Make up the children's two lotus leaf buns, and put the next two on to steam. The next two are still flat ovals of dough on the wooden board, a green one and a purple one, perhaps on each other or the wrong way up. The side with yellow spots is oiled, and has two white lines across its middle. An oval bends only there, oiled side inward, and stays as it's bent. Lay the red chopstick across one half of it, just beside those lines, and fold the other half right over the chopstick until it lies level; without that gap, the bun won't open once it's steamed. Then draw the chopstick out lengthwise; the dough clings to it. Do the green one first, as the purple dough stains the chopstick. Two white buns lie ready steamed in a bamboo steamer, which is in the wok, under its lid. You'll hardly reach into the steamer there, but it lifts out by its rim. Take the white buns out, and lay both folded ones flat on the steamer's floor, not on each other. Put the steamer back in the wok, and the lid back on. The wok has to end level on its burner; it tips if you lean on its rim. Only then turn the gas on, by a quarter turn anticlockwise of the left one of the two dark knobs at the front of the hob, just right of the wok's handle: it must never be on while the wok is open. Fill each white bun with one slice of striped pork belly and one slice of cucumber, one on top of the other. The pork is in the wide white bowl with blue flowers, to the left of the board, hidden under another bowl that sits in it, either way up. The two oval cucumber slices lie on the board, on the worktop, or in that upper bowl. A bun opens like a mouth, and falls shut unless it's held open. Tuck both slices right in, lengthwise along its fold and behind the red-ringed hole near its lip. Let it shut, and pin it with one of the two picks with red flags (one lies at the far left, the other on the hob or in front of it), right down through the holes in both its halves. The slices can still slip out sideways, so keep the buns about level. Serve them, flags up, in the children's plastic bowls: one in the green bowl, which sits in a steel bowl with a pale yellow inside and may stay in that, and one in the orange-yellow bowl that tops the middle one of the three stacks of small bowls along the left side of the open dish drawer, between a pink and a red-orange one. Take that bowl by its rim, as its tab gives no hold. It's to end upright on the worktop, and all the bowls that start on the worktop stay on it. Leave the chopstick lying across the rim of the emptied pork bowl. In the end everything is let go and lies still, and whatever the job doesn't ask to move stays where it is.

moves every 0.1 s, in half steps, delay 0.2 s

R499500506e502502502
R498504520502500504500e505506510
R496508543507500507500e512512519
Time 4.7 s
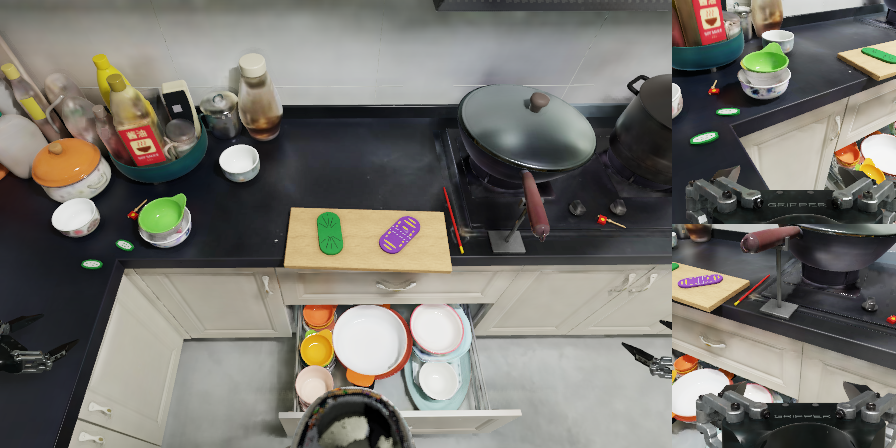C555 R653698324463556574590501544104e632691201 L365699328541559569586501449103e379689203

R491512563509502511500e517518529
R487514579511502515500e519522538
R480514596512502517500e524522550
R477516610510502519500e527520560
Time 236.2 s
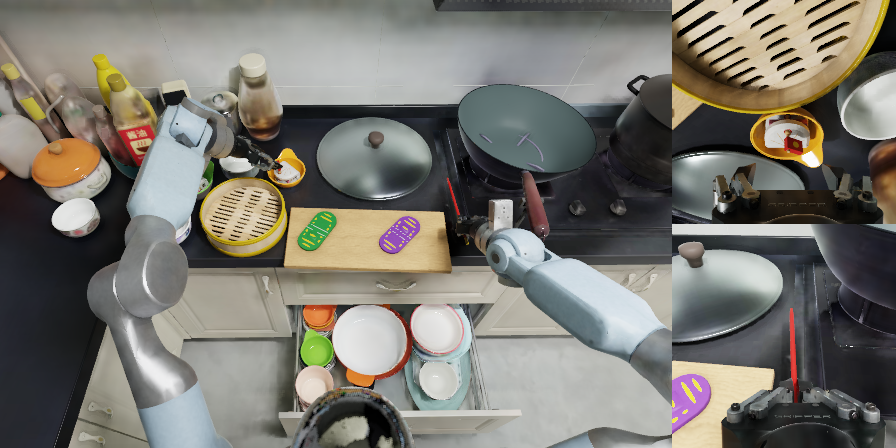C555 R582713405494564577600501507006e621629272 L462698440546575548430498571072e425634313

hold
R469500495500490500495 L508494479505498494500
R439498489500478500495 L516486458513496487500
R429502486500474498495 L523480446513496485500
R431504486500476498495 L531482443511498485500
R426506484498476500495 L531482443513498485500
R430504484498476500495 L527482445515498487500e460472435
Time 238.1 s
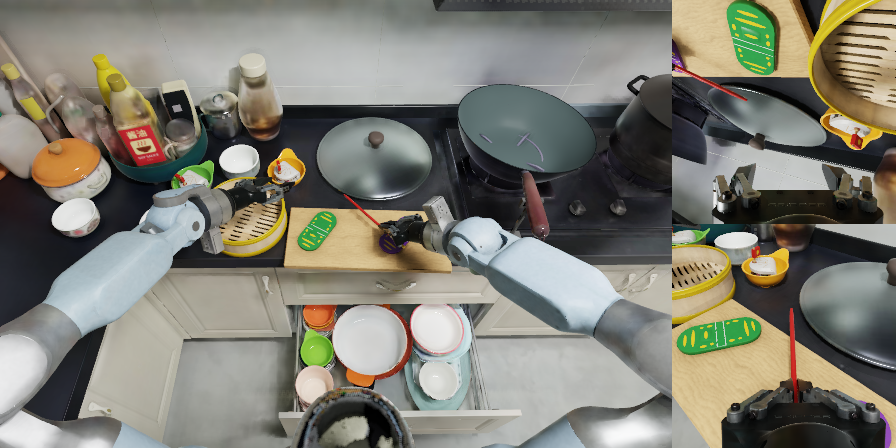C555 R526711395445563555572501570006e612626284 L472685413555541573417541539072e396627278

R433502490500476498495 L504502498462472451500
R431504488498476498495 L504502498459472449500
R433500492500478500495 L504502498462472453500
R463502495500488500495 L502502500453466442500e496504502
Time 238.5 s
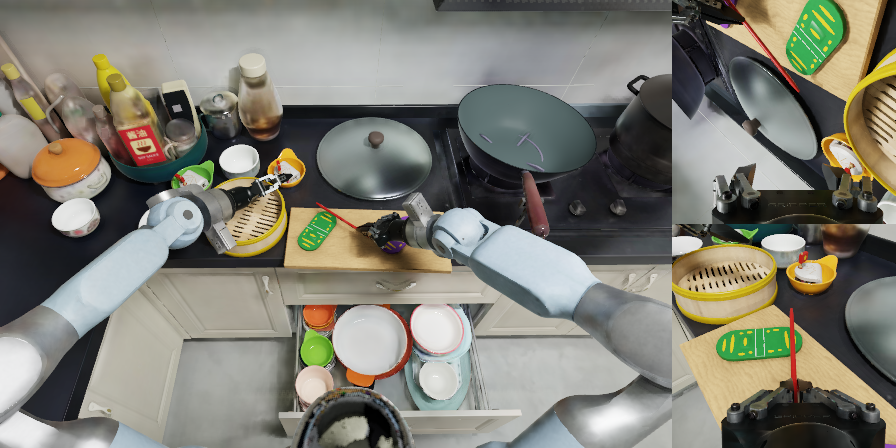C555 R511710393437564544558501581006e607625290 L472685413555542572435576505072e394629278

R492504501 L504500500444460431500
R500504500 L500504500442458429500
R500506498 L502502500441456427500
R500506498 L502502500442458429500
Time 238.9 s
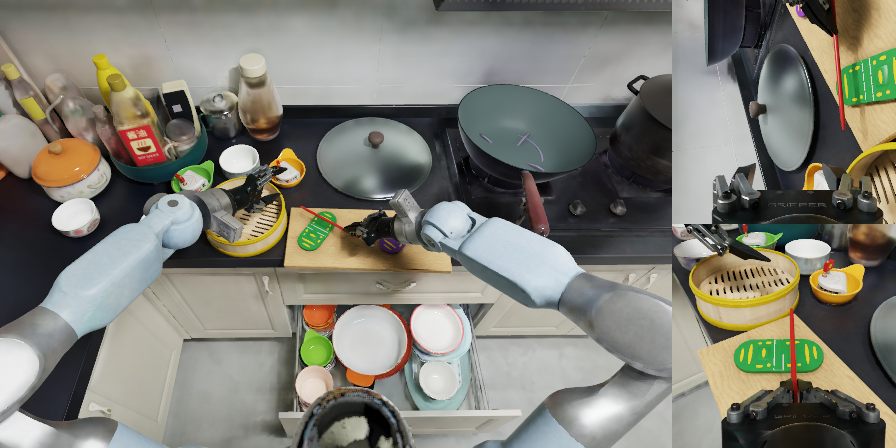C555 R507710393434563541554501584006e604625293 L472685413555543571483589458072e392632278

R500506498 L506502497441458427500
R500506498 L504500498441456427500
R500504498 L504502496441458427500e486520503
L506500497443458427500
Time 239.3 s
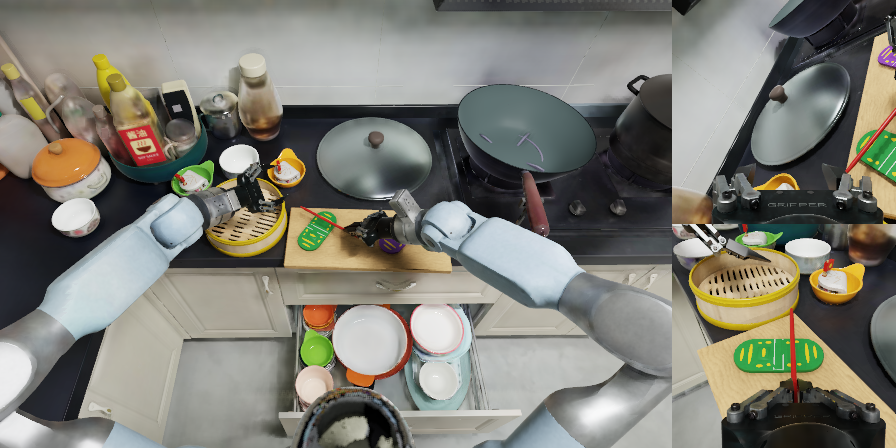C555 R507710392435563541554501584006e604625293 L471685414555544570552547429072e387637279

L502502500442458429500
L512522475468476459500
L518536454495490488500
L525542446
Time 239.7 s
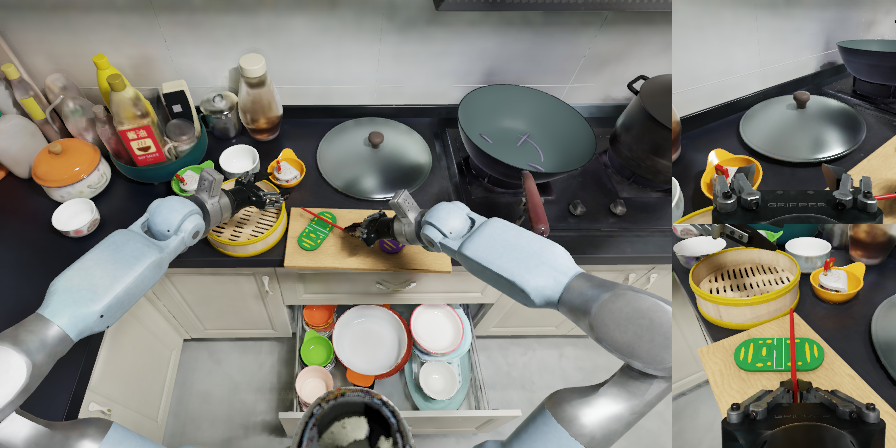C555 R507710392435564541554501584006e604625294 L470686413556543571578502438072e384641278

L527538445500498498500
L523540446502496498500
L525540446500498500500
L523540446500498500500
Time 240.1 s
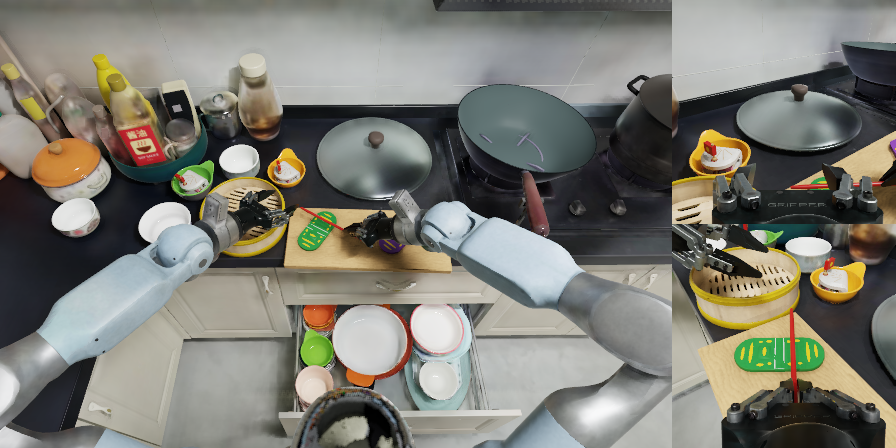C555 R507710392435564541554501584006e604625294 L474695403554542573581501441072e380645274

L522538448502496498500
L522540448
L517524466
L512518475500500500500
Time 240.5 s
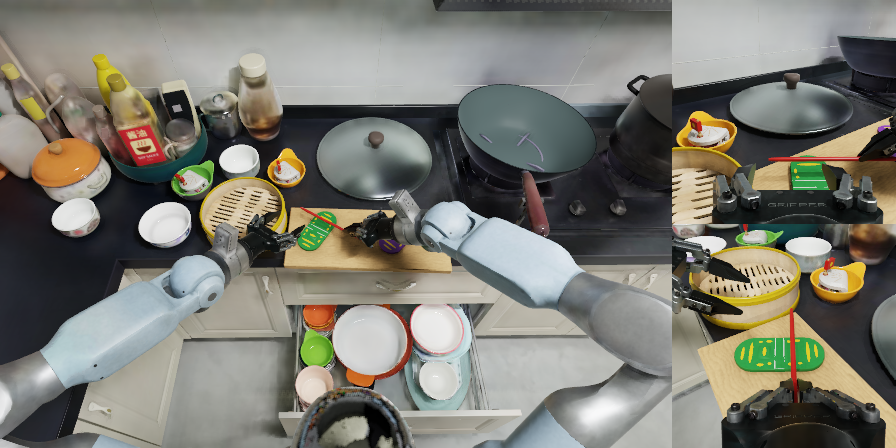C555 R507710392435564541554501584006e604625294 L477702394552541575582501443072e378649272

L508516477502496500500
L512520473
L512518477
L508514481
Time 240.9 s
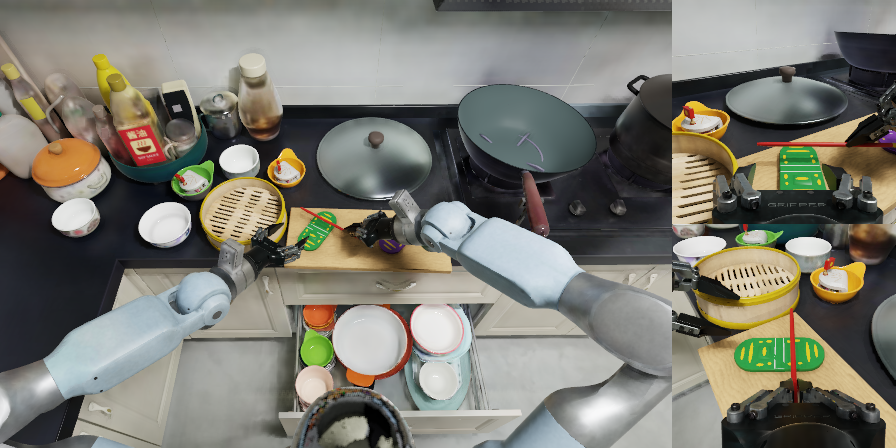C555 R507710392435564541554501584006e604625294 L479705389550540577583501445072e376650271

L507512485500500498500
L505510488
L505512488
L505510490500498500500
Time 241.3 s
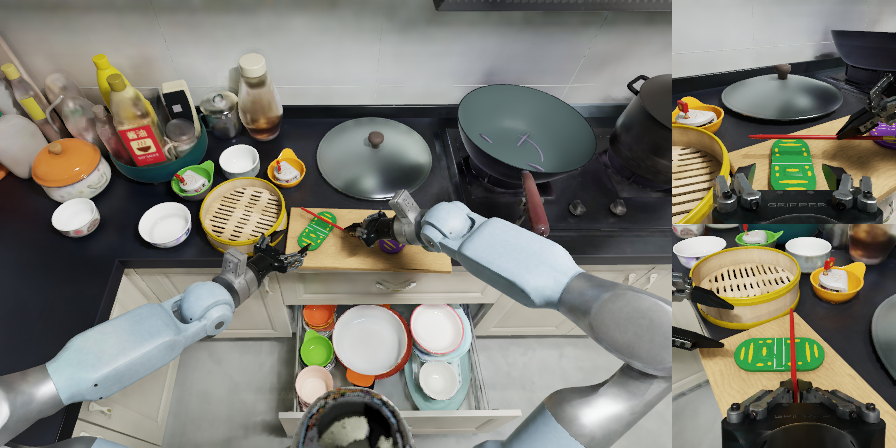C555 R507710392435564541554501584006e604625294 L480707387550539577583501445072e376651270

L505510490
L507510489
L503506494
L502504496
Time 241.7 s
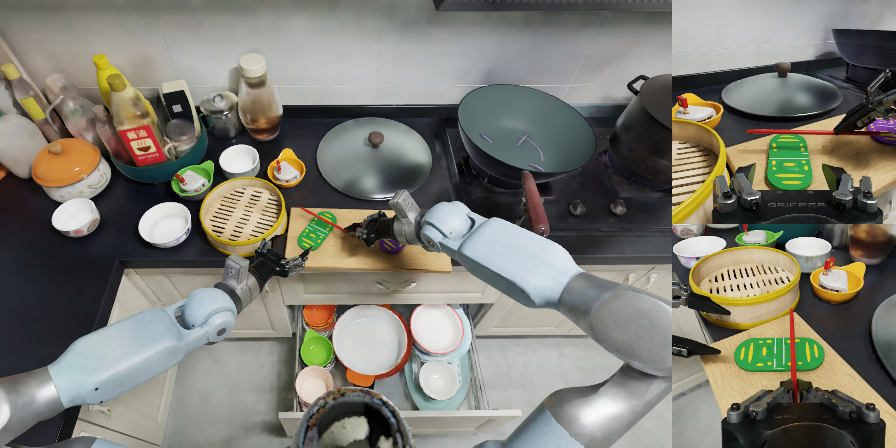C555 R507710392435564541554501584006e604625294 L480708385550539577584501446072e376652270

L502504498
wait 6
R500516502 L514518519
R500532502500498500495 L525538538
R500536500 L524544540
